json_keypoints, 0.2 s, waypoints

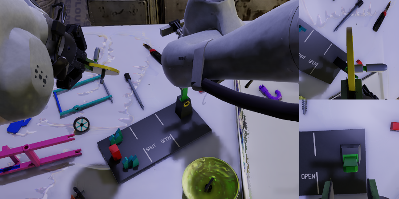R 582 18 190, 21 14 -97, 57 -82 0, 42. L 451 239 389, 54 -10 -83, 82 -13 55, 8. Camera -8 13 846, 62 13 -78, 9 -99 -9
{"right": {"points": [557.0, 1.2, 305.9, 564.4, 43.8, 189.7, 599.3, -7.1, 189.7]}, "left": {"points": [385.3, 251.8, 488.9, 462.1, 237.6, 396.7, 438.9, 241.3, 381.1]}}

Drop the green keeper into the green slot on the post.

{"right": {"points": [564.3, 6.2, 271.3, 573.1, 49.4, 155.4, 608.5, -1.6, 155.7]}, "left": {"points": [385.2, 251.7, 488.8, 458.7, 238.1, 394.4, 442.3, 240.8, 383.4]}}
